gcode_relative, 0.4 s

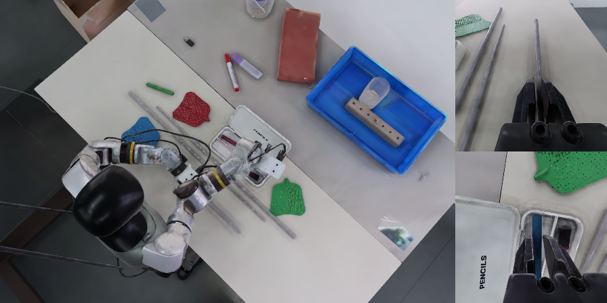R 374 -147 43, 19 -23 -95, -97 -18 -15, 12. L 188 -82 20, -6 -89 -45, -100 7 0, 7. Camera 65 -269 1431, 19 16 -97, 65 -76 1

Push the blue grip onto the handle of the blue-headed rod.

T1 G91 G1 X-0.6 Y-32.0 Z8.7 A-3.0 B-2.4 C14.0 S7.1
T2 G91 G1 X0.0 Y0.0 Z0.0 A0.0 B0.0 C0.0 S0.2
